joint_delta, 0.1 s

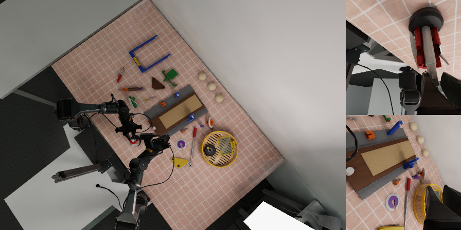R joints 42 79 -62 -43 40 3, 347 -117 250, 78 10 -62, 58 -49 65, 18. L joints -31 98 -64 -45 67 -70, 194 13 129, -34 -56 -76, 86 -51 0, 20. Camera 341 -178 1400, 9 11 -99, 78 -63 0

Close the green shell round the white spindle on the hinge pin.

R500500500500500500499 L587481505481518555498
